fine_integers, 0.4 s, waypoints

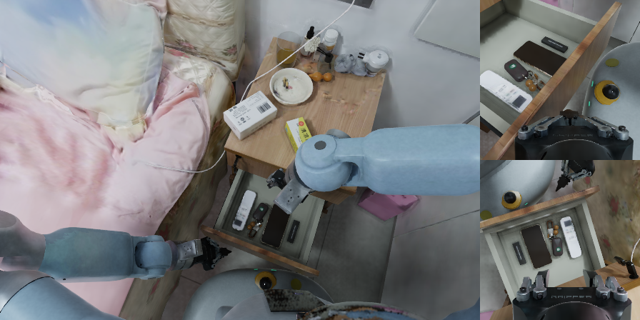R 347 -14 25, 9 15 -98, 60 78 18, 53. L 216 115 -196, 14 -61 -78, -97 -23 1, 0. Camera 122 79 807, 38 1 -93, 3 -100 0
34705,-1433,2466,9960,29246,2676,5251,21633,11469,-19562,20656,-16234,7132,0

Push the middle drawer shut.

36800,-4367,6466,11637,28855,2348,5342,23664,10534,-20562,20600,-16387,7114,0
